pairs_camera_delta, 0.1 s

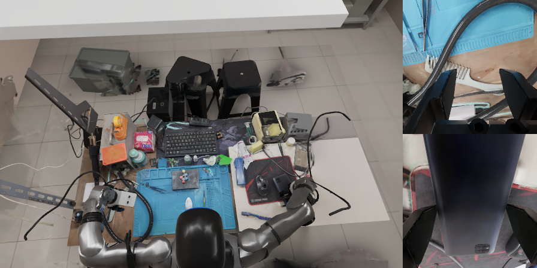R 391 262 977, -2 42 91, -94 30 -16, 73. L -313 281 896, 18 46 87, -14 89 -44, 47. Camera 1045, -2 -44 -90

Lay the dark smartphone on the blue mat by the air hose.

R: position x=+6 y=-2 z=-36 rotation rx=-1.5 ry=+2.5 rz=-0.5 grip=-40 | L: position x=+0 y=+0 z=+0
